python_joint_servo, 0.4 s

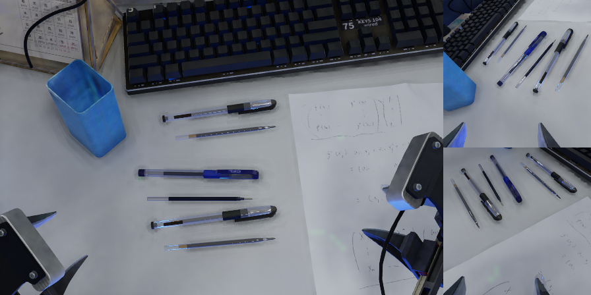R joints 11 79 28 11 -39 -33, 294 -130 87, 42 74 -53, 88 -48 3, 50. L joints -3 55 8 19 34 43, 262 200 98, 70 -60 -38, -71 -60 -37, 52. Camera -5 0 715, 52 5 -85, 1 -100 -6
right.servo_j([0.186, 1.381, 0.487, 0.187, -0.683, -0.573])
right.gripper.move(0.050)
left.servo_j([-0.052, 0.957, 0.135, 0.331, 0.588, 0.748])
left.gripper.move(0.052)

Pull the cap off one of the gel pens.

right.servo_j([0.225, 1.601, 0.756, -0.083, -0.790, -0.846])
right.gripper.move(0.038)
left.servo_j([-0.007, 1.059, 0.210, 0.338, 0.667, 1.073])
left.gripper.move(0.042)
